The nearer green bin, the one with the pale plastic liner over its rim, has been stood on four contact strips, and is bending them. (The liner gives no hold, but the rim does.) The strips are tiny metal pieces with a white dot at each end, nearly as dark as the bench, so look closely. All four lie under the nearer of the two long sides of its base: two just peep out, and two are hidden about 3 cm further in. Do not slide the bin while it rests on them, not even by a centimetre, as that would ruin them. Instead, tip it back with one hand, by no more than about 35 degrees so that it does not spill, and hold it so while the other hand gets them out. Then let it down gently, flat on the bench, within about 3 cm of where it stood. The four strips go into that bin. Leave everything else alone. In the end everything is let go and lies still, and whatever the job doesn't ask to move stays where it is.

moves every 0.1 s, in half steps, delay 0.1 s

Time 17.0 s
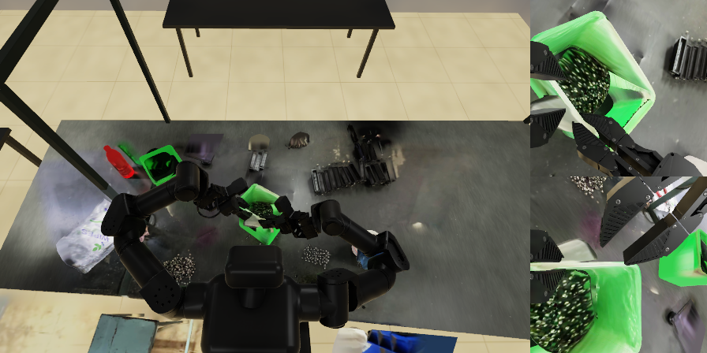C560 R499779357432568526556526579007e610749302 L482769360547586518534501406035e382722323

R528490537479500512495 L443588459503506482505
R528492534481500511495 L453598471505508475500
R523496528482500510495 L461610478504508471500
R521500522485500510495 L469616484502508467500
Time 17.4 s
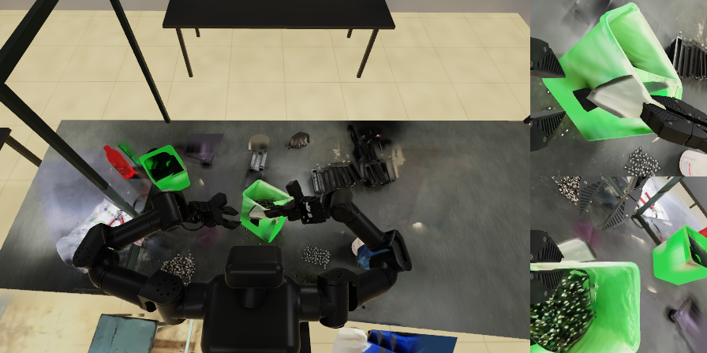C560 R505776366426565519554541574006e610747303 L472786358563575521529503404039e366729300

R516504513486498509495 L469620494502508467500
R511504507487498506496 L467622507503508466500
R506506498490496503496 L468620511502506465500
R502506493493496501496 L470622514503506466500
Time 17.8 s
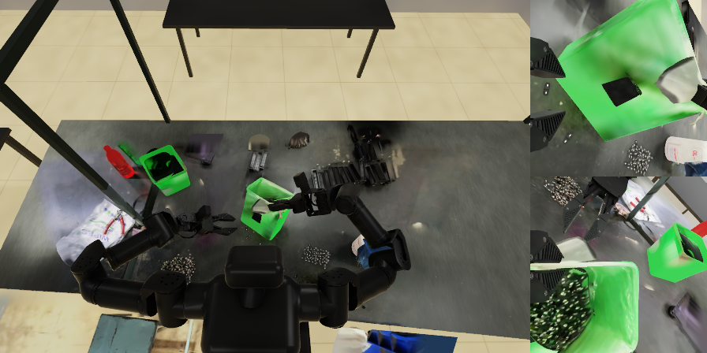C560 R508775370423562515552548571006e610747304 L469804359580557519522502403039e364736290

R500508490494496499496 L503608519504504476500e545604520
R497508487 L534594519501500486500e556602521
R496508485 L552552519500498490500
R496508485e507490496 L548534517
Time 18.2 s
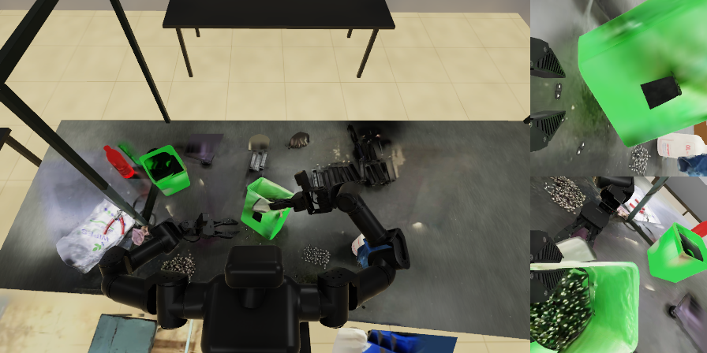C560 R508775371422561514552549570006e610746305 L472823362589542517519501402039e372753295

R496508485e507490496 L529514513
R497508484 L508502506
R497508484 L497502505
R496508485 L498502504
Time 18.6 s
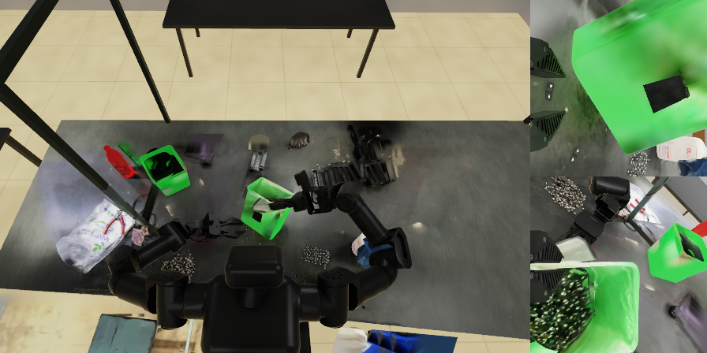C560 R508775370422562514552549570006e610745305 L477826363589542518519500402039e376758297

R496506485 L497502503
R496508485 L497502503
R496508485 L498502504
R496508485 L498502504
R496508485
R496508485
R497506487
R497506487
R498506488
R498506491
R498506491
R500506490
R500506490
R498506491
R498504491
R498504491
R500506490
R500506490
R498504491
R498504491
R498506491
R498506491 L515506506
R499504493 L529512510
R499504493 L524512506
R498506491 L510512502
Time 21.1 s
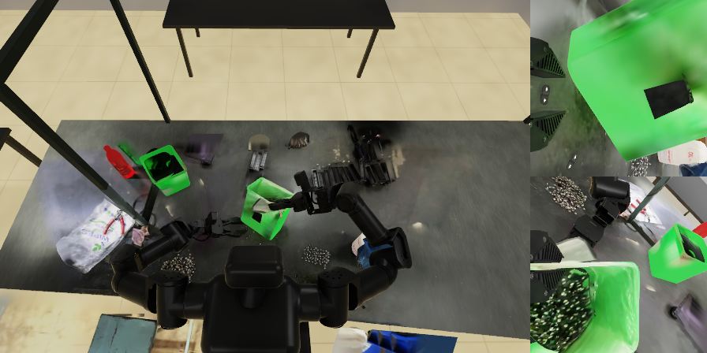C560 R508775370423562514551549570006e610745305 L481827365589542518520500402039e378760298

R499506493 L502510499500500500461
R499504493 L500504497500500500461
R498504491 L499502496500500500471
R499506493 L501502494500502500479
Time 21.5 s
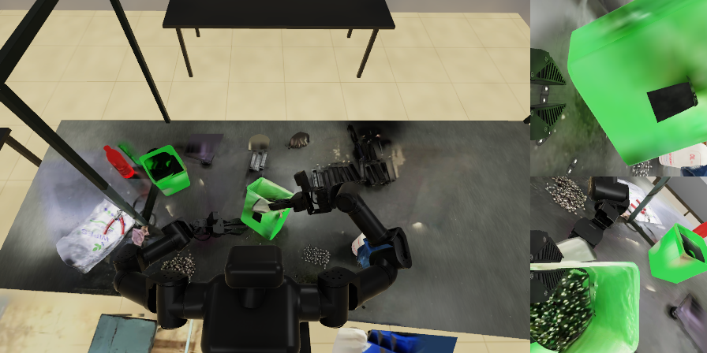C560 R508775370422562514551549570006e610745305 L481828366589542519520500402022e379760299

R499506493 L501502494500502500479
R498504491 L499502496500500500479
R498504491 L489494493
R499506493 L477488491
R499506493 L474486490
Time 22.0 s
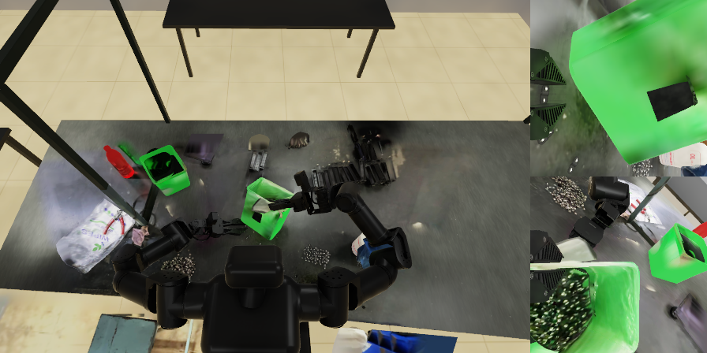C560 R508775370423562514551549570006e610745305 L480828366589542519520501402022e378760298

R499504493 L478486489
R498504491 L482488491
R499506493 L486492493
R499506493 L489492493
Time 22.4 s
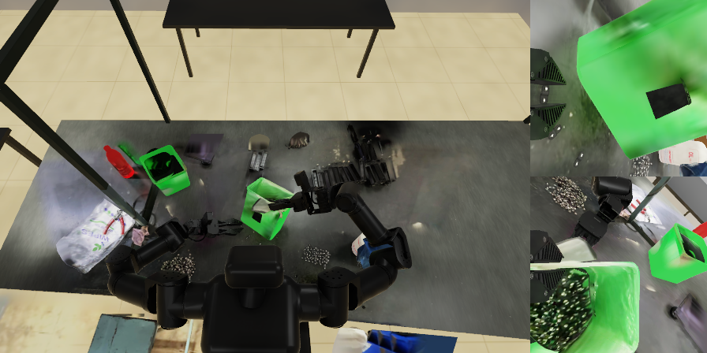C560 R508775370422562514551549570006e610745305 L475826365589542519520501402022e375757296

R499504493 L489492493
R499504493 L491494495
R499506493 L492494494
R499506493 L492494494
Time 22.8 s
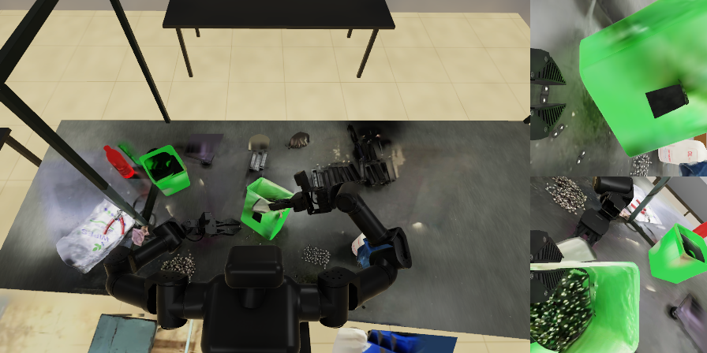C560 R508775370422562514551549570006e610745305 L473825364589542519520501402022e374755296

R499504493 L495494494
R499504493 L499496496
R499506493 L502498496
R499506493 L500498497
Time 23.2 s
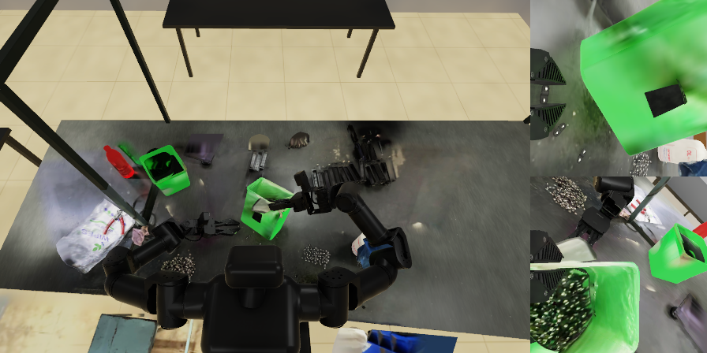C560 R508775370422562513551549570006e610745305 L472824364589542519520501402022e373754295

R499504493 L500498497
R499504493 L500498497
R499506493 L502498496
R499506493 L502498496
R499504493 L500500497
R499504493
R499506493
R499506493
R499504493
R499504493
R499506493
R499506493 L481478490498500507490
R499504493 L463456481496498511490
R493506482503500497495 L491422476495494525490
R487508475508500494495 L527402467491492536490
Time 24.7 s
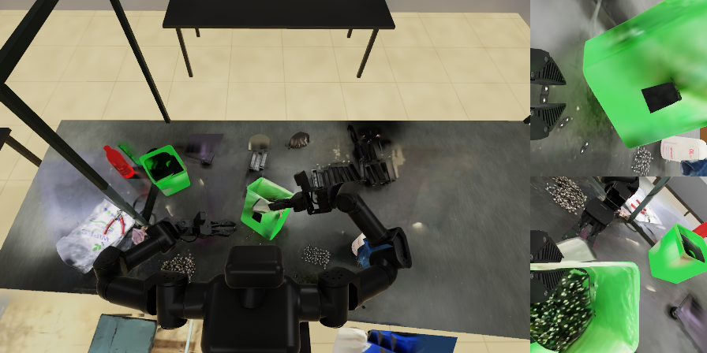C560 R508775369423562514552548571006e611745305 L466819360582553519524498403022e368745293

R481510464512498490495 L552378462494496536490
R477510459515498487495 L549388465494496536490
R485508473509498492495 L533424478499500521490
R483510473509498492495 L531428484501500523490
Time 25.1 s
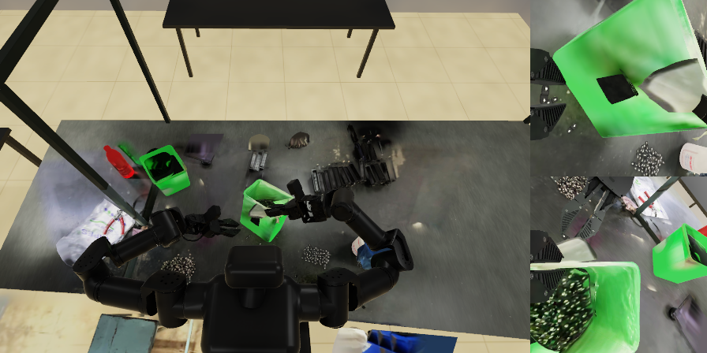C560 R504776363427566520554537575007e611745303 L475798354568571519528498404022e365735295

R489508483508500494495 L515456487497496521490
R483510473511500494495 L532420489502500522490e550518588
R479512468517502489495 L532412489493494532490e584506636
R475516464518500487495 L551378505499498530490e602444657
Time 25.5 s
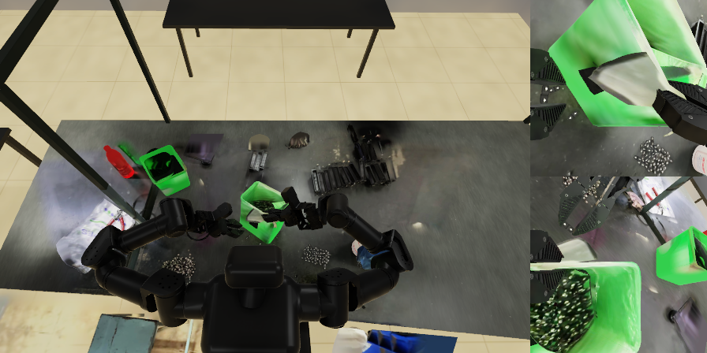C560 R501778359431568525556529578007e611747302 L478790349554583516533496406022e371735307

R477514469515500490495 L546380540502498524490e592402629
R481514474514500491495 L547382557503500519490e588384606
R485512479511500491495 L553432586505498509490
R487508485508500494495 L555490592
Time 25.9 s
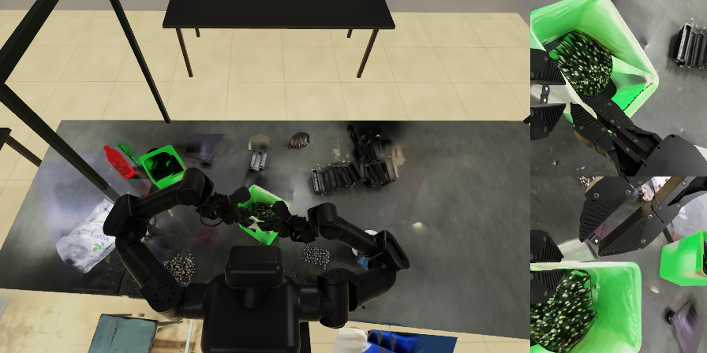C560 R496781352436570532558515580007e609750302 L489769356544589515534500406022e389723330

R492504494507500496494 L557544569
R496502498506502498494 L554570556e549522524
L544590531e527524511
R499496506 L532598520
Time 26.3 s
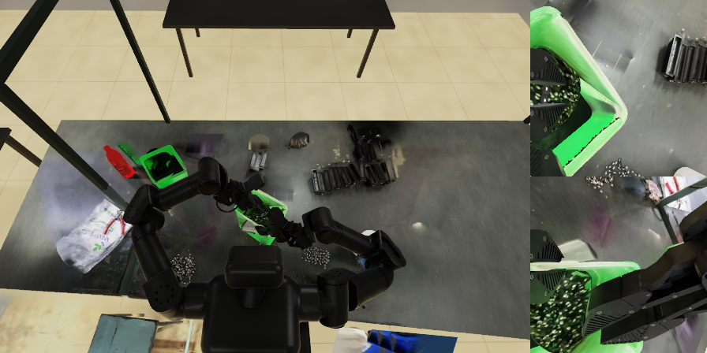C560 R495783350439571534558510581007e608751303 L501778371543589517535500406022e401725338

R501494507 L525588505
R501494507 L519574497
R501496507 L512542498500502500514
R501496507 L503520495500502500513e498490501
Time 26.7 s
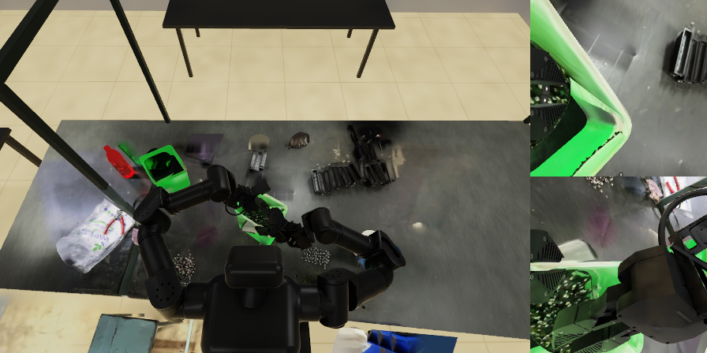C560 R495783349439571535558510581007e608752303 L506794373542589516535500406022e404731338

R501494507 L502504499500500500510e497484503
R501494507 L496502501501500502505
R501494507
R501496507
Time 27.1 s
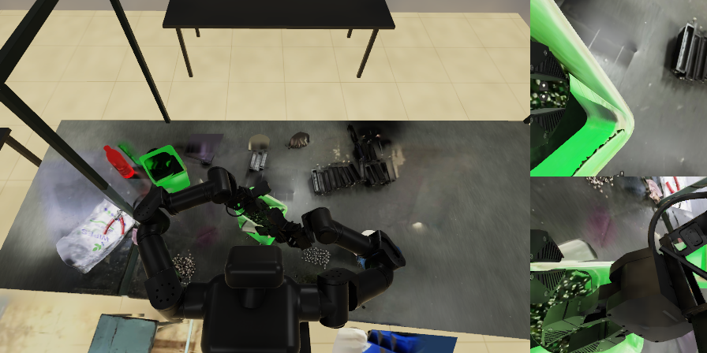C560 R495783349439571535558510581007e608752303 L506795373543589516534500406033e404730338

R501496507
R501496507
R501494507
R501494507
R501496507
R501496507
R501496507
R501496507
R501496507
R501496507 L492468499
R501496504 L483438496
R501496504 L474408493
R501498504 L466396484
R504494507497500503494 L455402467
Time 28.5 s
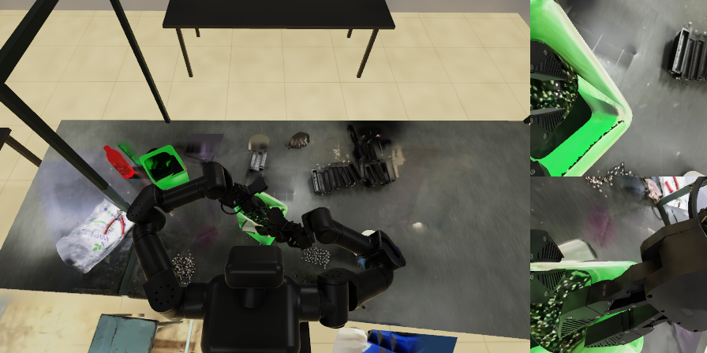C560 R495783350439571535558511581007e608751303 L502782370543589515534499406034e400724337

R507492512495500504494 L448414453e445432468
R511490517494500505494 L438456435e432452455
R514488520491500508494 L434492427
R516486526489500509494 L447548424500498500500
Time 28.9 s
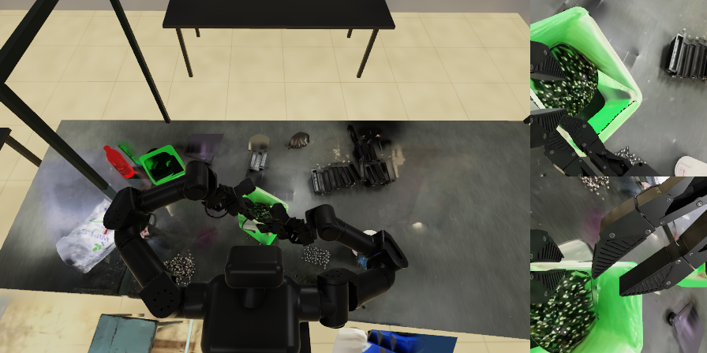C560 R497781352435570531557518580007e609749302 L488769357543589517535501406034e387716329

R518488524489502506494 L466580434502496499500
R518490524489502506494 L484604437502488493500
R516490523491500508494 L500608443505478488500
R515492521492500506494 L512612443504472486500
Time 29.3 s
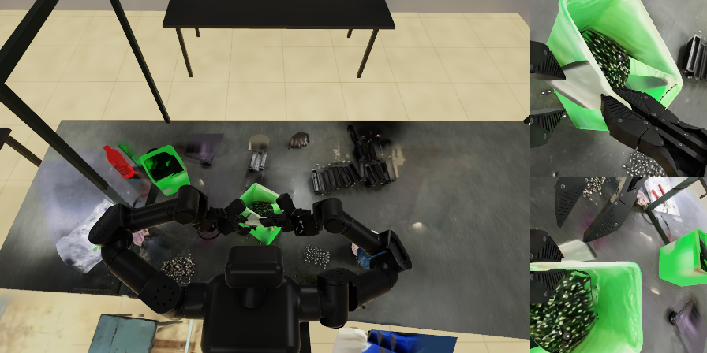C560 R499779356432569526556526578007e611747302 L484784349545586525543504410034e377724319

R514496517491500505494 L524612444504470483500
R511498514493500504494 L526614444505468481500
R509498511494500502494 L525618440503466479500e501608432
R508500506 L530616454500472484500e519606448
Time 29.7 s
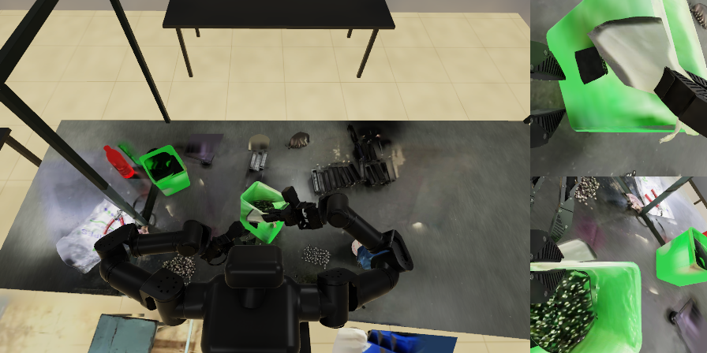C560 R501777360429567522555533577007e611746302 L488805344547575546565506424034e373741308

R505502503 L536614468495478488500
R503502500 L533588502498488494500
R503502500 L527572511
R502504499 L516534516
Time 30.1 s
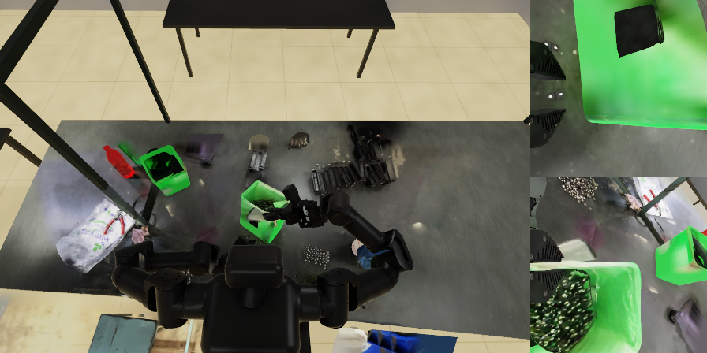C560 R502777361429567522555534576007e611746302 L495824341546572552574501433034e378758302

R500504497 L504512505
R500504497
R502504496
R502504496
R500504497
R500504497
R500504497
R500504497
R502504496
R502504496
R500504497
R500504497
R500502497 L505506503
R500502497 L510512509
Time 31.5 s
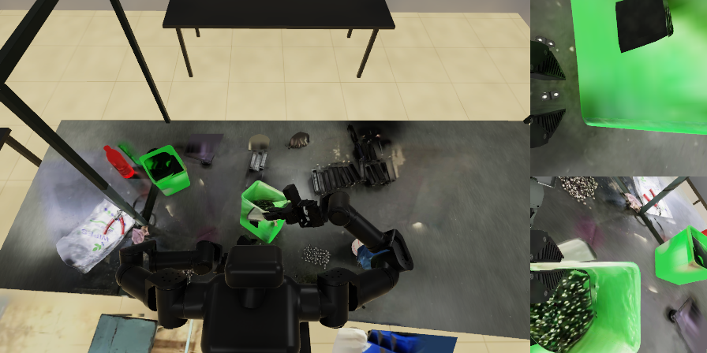C560 R502777361429567522555534576007e611746302 L496827343546572552574501433034e381760303

R500504497 L508514509
R500504497 L504512507
R500504497 L503506503502498499466
R500504497 L501502502502498499466
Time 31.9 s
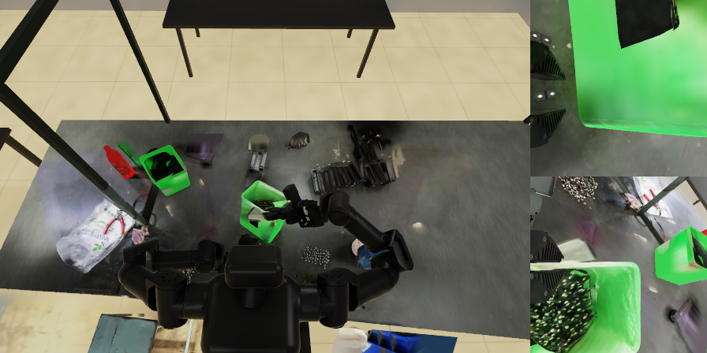C560 R502777361429567522555534576007e611746302 L498829344546572552574500433029e382761304

R500504497 L499502498500500500476
R500504497 L498500501500500500492
R500504497 L498500501500500500492
L498500501501500502492
L491488495
L485476489
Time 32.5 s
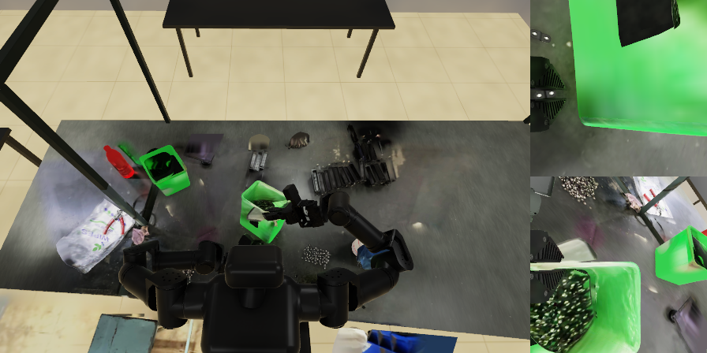C560 R502777361429567522555533577007e611746303 L498829344546572552575500433009e382761303

L478460477
L472450469
L481468480
L496488495
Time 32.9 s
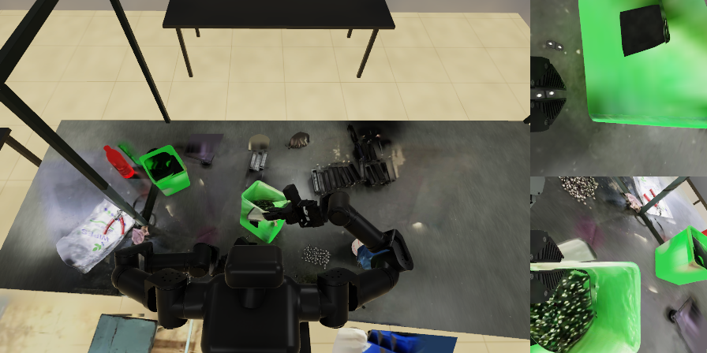C560 R502777361429567522555533577007e611746303 L493822339546572552575500433009e378757301

L500496503
L498496501
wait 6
L492472506498508504492
L486446511494518508492
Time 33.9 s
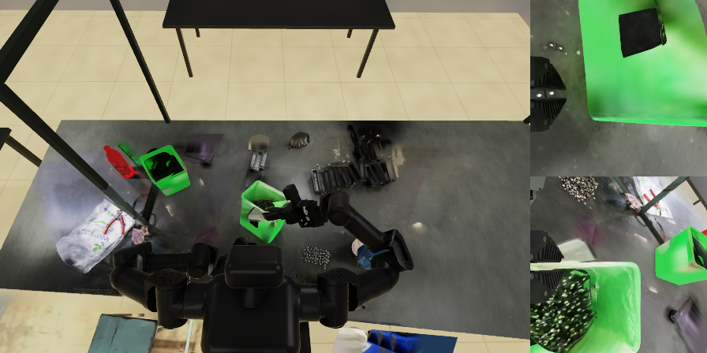C560 R502777361429567522555533577007e611746302 L492821337546574549573500431009e376753302

R496504493 L483412530493526511492
R494504487503500497495 L477396535494530515492
R489508481508500494495 L476384543499530514492
R485510476509500492495 L475386542499532514492e507434546
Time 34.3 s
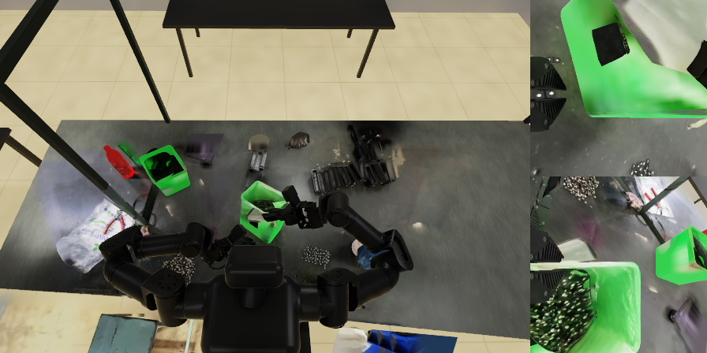C560 R501778359431568524556530577007e611746302 L488803340547583531556500417009e375740310

R484510474509500492495 L477390548496528514492e521442553
R484512474512500493495 L484388547495526512493
R484512474511498494495 L496392555498520510493
R485512476509498492495 L509394560501514507493
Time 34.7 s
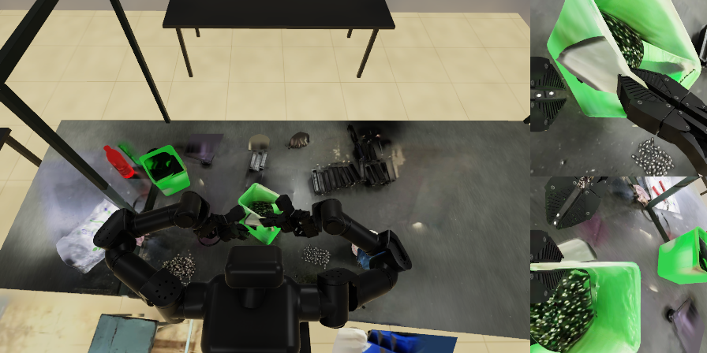C560 R498780355434569530557520580007e610748302 L484782347543589517538500407009e380728322

R486510480508500494495 L528410565500508503493
R487508482508500494495 L542422572
R491506486506500495495 L553474573
R493504488506500498495 L560516575e559488540
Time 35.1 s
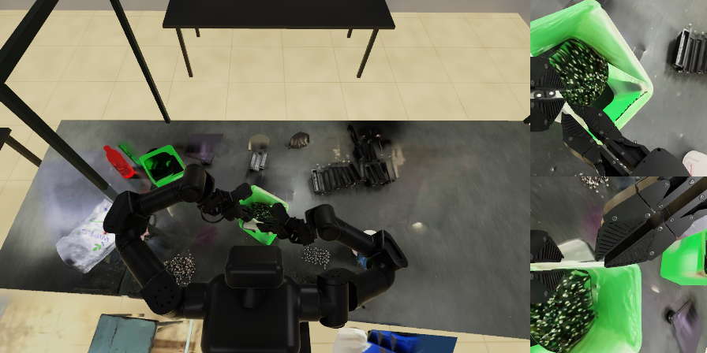C560 R496782352438571533558513580007e609750303 L490768359543589516534501406009e390719331

R495502494 L557556556e548506530
R496500495 L549570550
L540590526
L536596512
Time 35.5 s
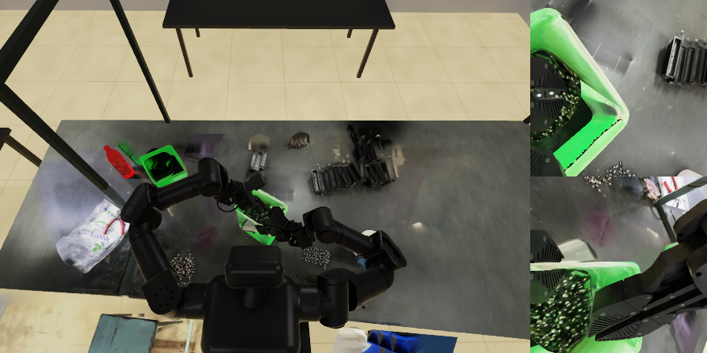C560 R495782350438571535558511581007e608751303 L501779372543589517534502406009e400721337

L524582501
L520566496e513522503
L512538498497500500515e506506501
L503520497498500501515
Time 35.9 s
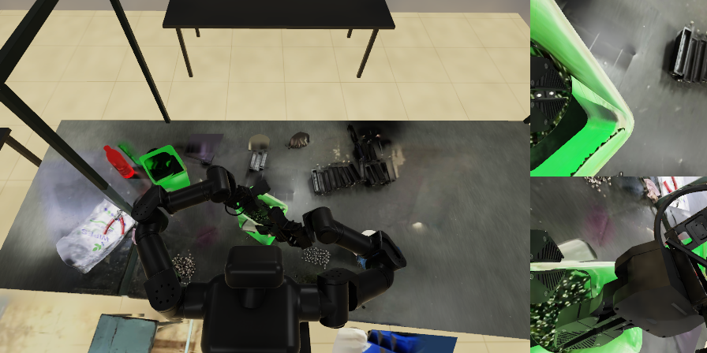C560 R495782350438570535558511581007e608751303 L505795372542589515534500406010e403728338

L503504503502500499512
L503500500500500500505
L502502496
hold
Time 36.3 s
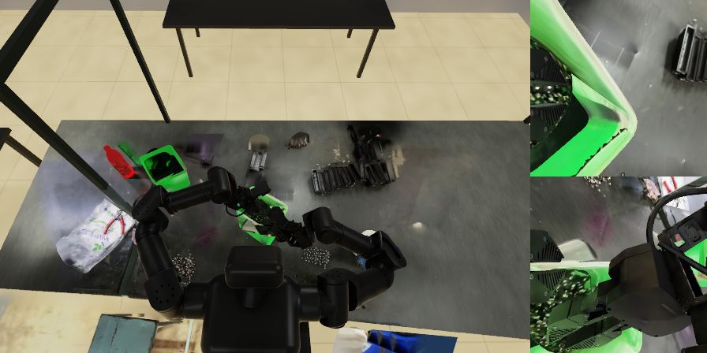C560 R495782350438570535558511581007e608751303 L506794373543589516534500406022e404728339

hold
hold
L493472498
L485440497
L473408496
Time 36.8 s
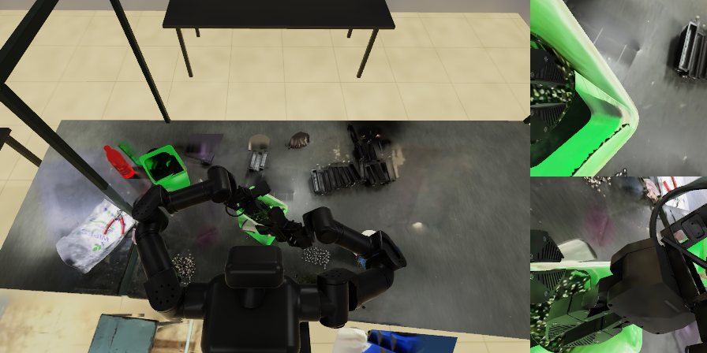C560 R495782350438570535558511581007e608751303 L505792371542590515534499406022e403727338

L466396487
R502496506498500501494 L456402469
R507494512494500502494 L450412456
R514488520489500506494 L442452439e432460455
